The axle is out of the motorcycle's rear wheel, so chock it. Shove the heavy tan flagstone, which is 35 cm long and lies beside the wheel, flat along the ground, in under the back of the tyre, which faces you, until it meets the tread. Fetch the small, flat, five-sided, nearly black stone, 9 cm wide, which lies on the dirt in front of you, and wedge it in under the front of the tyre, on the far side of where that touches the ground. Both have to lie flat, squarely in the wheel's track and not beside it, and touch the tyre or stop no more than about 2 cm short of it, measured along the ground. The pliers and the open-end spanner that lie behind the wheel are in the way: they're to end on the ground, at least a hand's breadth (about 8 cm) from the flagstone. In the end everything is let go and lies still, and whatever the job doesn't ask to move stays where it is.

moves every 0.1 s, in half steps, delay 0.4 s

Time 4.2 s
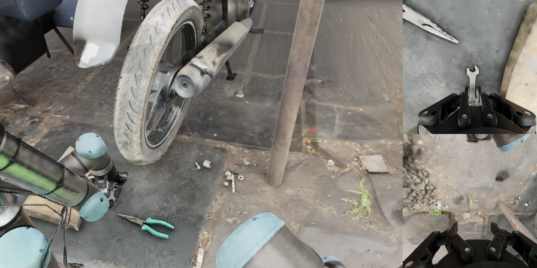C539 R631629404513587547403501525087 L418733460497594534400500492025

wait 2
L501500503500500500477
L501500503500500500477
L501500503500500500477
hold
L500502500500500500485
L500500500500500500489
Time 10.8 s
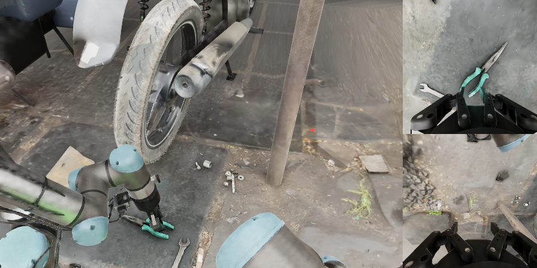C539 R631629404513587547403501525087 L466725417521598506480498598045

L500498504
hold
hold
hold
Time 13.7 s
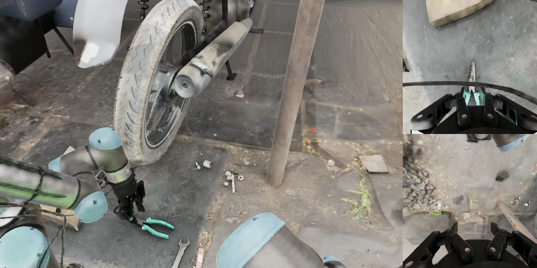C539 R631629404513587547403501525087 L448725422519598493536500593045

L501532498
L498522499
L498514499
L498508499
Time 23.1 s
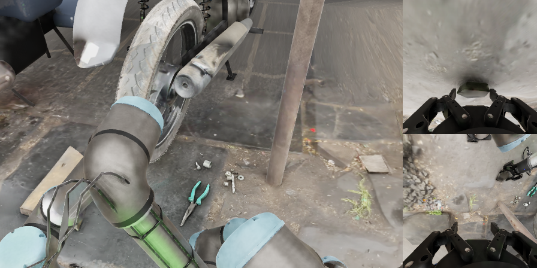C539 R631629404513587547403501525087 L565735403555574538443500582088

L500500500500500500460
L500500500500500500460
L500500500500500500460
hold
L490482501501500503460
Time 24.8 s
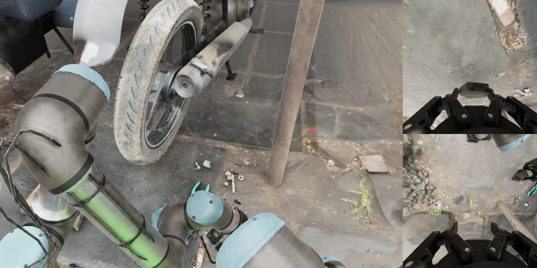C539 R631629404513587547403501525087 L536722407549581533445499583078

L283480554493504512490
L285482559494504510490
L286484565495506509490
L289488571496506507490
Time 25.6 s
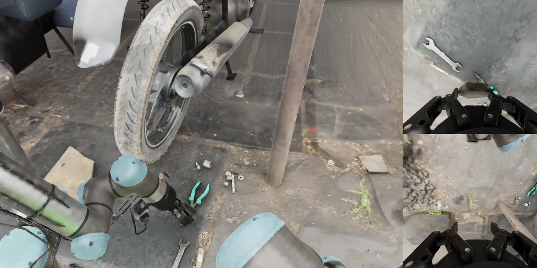C539 R631629404513587547403501525087 L483716420541587526448499585078

L313498615499510497490
L322498627503510495490
L333498640504512493490
L345502656505514491490
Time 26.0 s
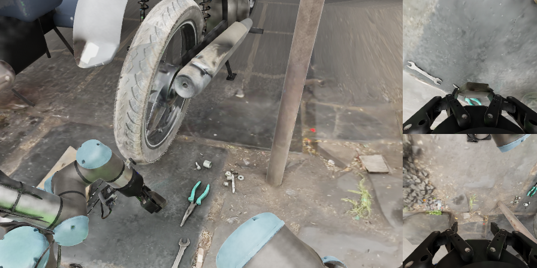C539 R631629404513587547403501525087 L456715432540589523450500587078

L355504666506514490490
L370508679507516488490
L381510690507516488490
L396514699506518485490
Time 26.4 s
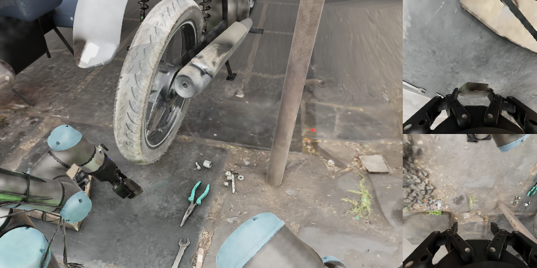C539 R631629404513587547403501525087 L435715448542588522454500589078

L411516705506520485490
L431518711506522485490
L445518715506524485490
L465520719507526483490
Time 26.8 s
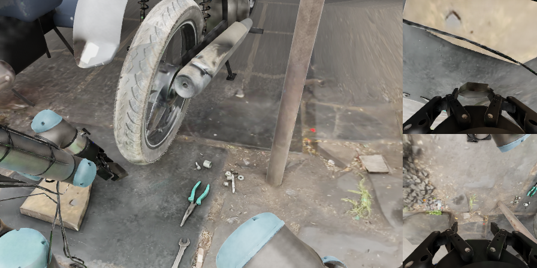C539 R631629404513587547403501525087 L421716466547586521460500592078

L481520719505526482490
L505520719505528482490
L524520716504530481490
L553518710504532481490
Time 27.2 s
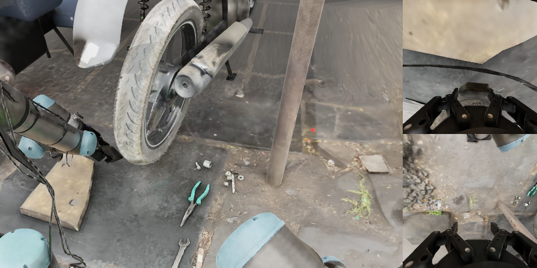C539 R631629404513587547403501525087 L412718494555582517469500595078

L576516702504534481490
L605514688504536481490
L628514676502538480490
L651518655501538482490
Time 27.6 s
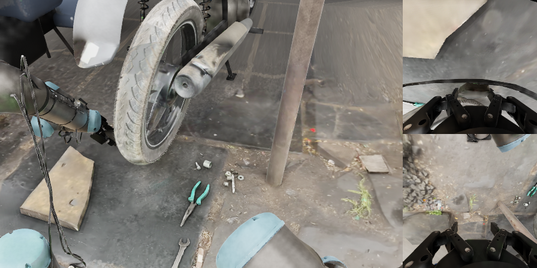C539 R631629404513587547403501525087 L413721521562577512481500598078

L667522639500538484490
L665528610501534487490
L658534587500530488490
L630536558500522491490
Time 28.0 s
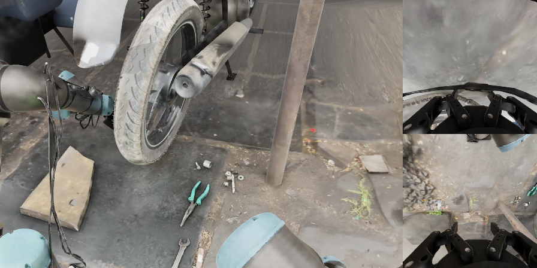C539 R631629404513587547403501525087 L425723544569572502496500600078

L604536536499514493490
L571530520500508496490
L547522511
L529514505
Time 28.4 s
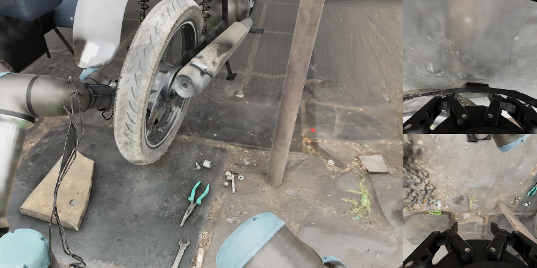C539 R631629404513587547403501525087 L445727557573568493510500599078

L517506503
L511502501
L506500501
L503498502
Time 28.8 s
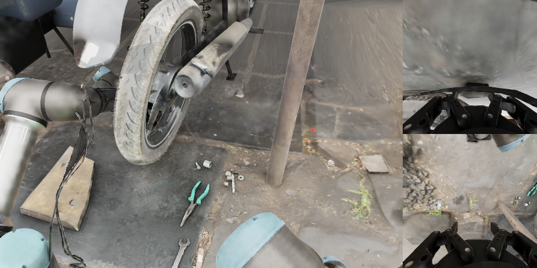C539 R631629404513587547403501525087 L453731559573567490513500599078

L503498502
L503496502
hold
hold
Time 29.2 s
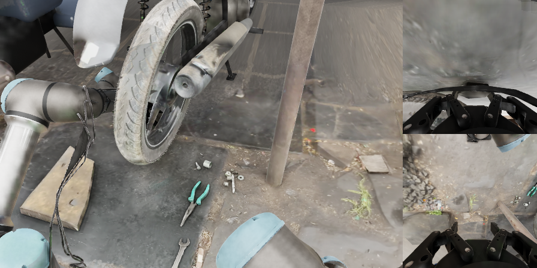C539 R631629404513587547403501525087 L454731559574567490513500599078

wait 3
L498500499500500500514
L498500499500500500510
L498500499500500500510
L498500499500500500510
L478500502500500500510
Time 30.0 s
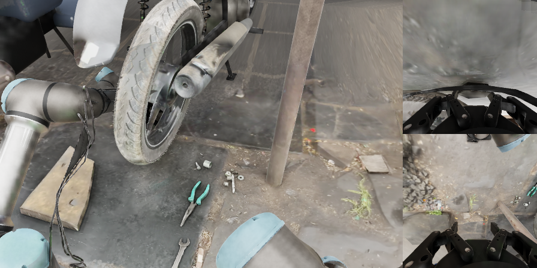C539 R631629404513587547403501525087 L454731559574567490513500599078

L460500505
L432502514497506494500
L413502524496512486500
L412504530496516479500
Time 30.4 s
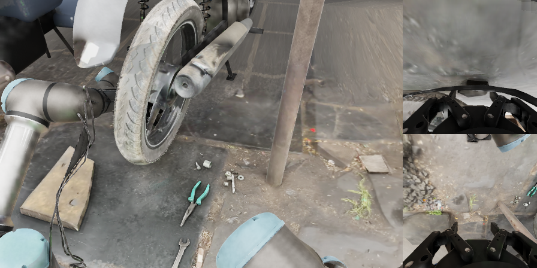C539 R631629404513587547403501525087 L454731559574567490514500599088

L419508530493518475500
L441506524495514481460
L463506516496510486460
L479504509498506492460
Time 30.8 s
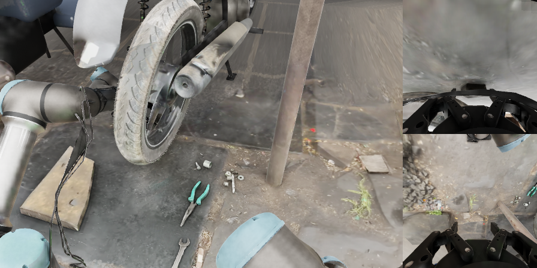C539 R631629404513587547403501525087 L446731561575564487517500599088

L489504503
L503504499498500499460
L514504496500500500460
L525504493500500500473
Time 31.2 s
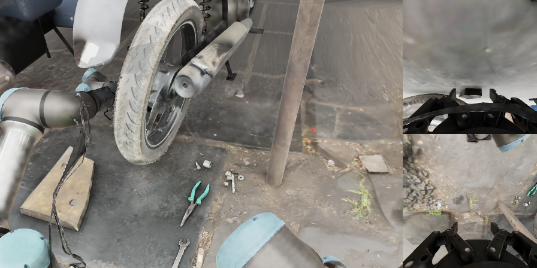C539 R631629404513587547403501525087 L439731564579558482522500597080

L533504491500500500474
L546500487500500500478
L555496485500500500490
L562496484
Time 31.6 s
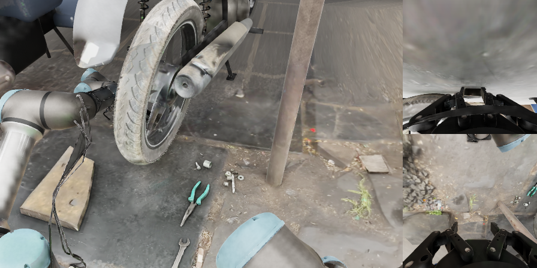C539 R631629404513587547403501525087 L439731564580557481523500597044

L567496483
L571496480
L573496481
L565496482
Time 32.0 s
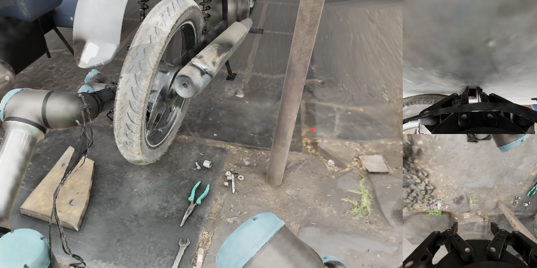C539 R631629404513587547403501525087 L445732562580557481523500597022

L560496483
L546496487
L538496489
L533496491
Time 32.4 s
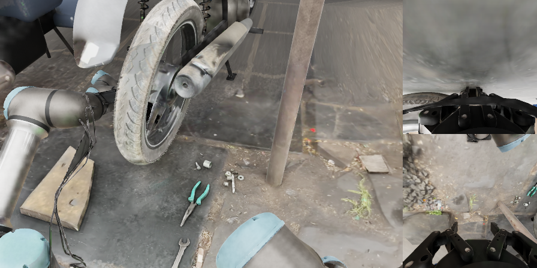C539 R631629404513587547403501525087 L453732560580557481523501597022

L527496492
L525496493
L520496493
L515496495
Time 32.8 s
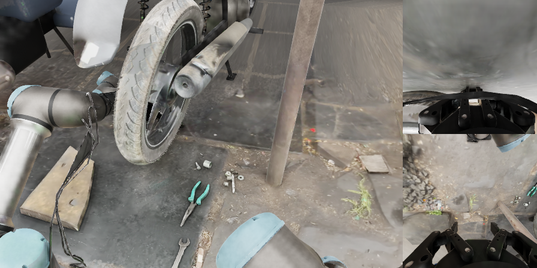C539 R631629404513587547403501525087 L457732559580557481523501597023

L511496497
L497494501
L484492505
L459482511500502500540
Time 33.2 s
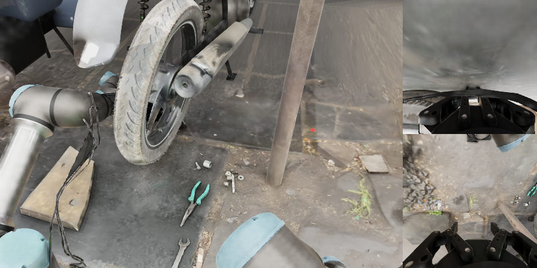C539 R631629404513587547403501525087 L460732558580557481523501597023

L438474516501502498540
L421462522499506497540
L413452524498508495540
L424456521498508495540
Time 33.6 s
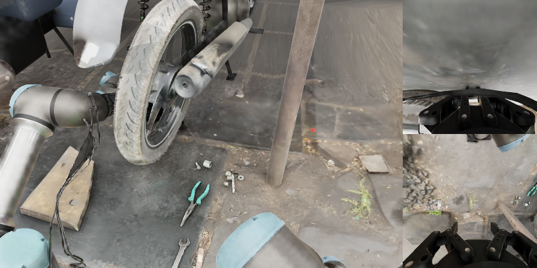C539 R631629404513587547403501525087 L460732558580557481523501597023

L436466516498508495540
L456478509499506497527
L472488505499504497525
L485494503498502499522
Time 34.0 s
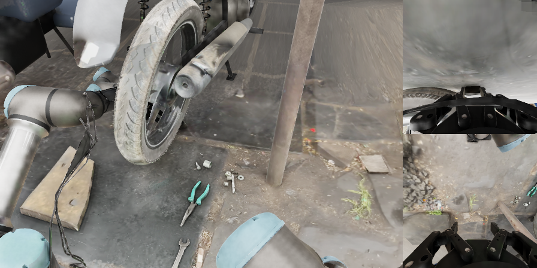C539 R631629404513587547403501525087 L451726561580556479526500597061

L492500502498500499510
L495502502
L497504501
L497504501
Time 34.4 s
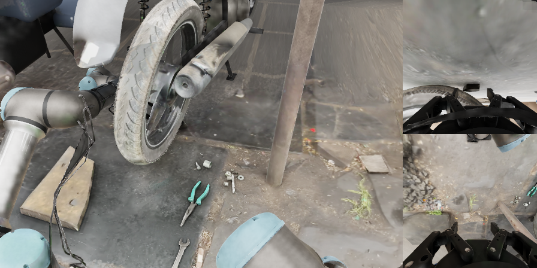C539 R631629404513587547403501525087 L446724562580555477528500596082

hold
hold
hold
hold
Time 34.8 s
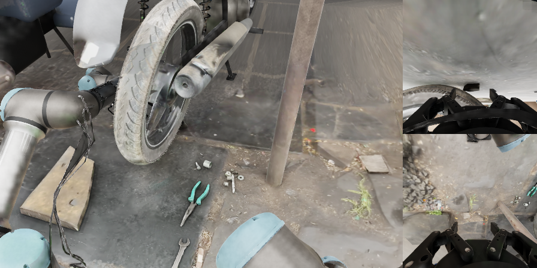C539 R631629404513587547403501525087 L445724562581554476528501596088

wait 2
L485484498502500501500
L470470497
L428462464504500509500
L394454431506500517500
L372464393509500526500
L358478364510498531500
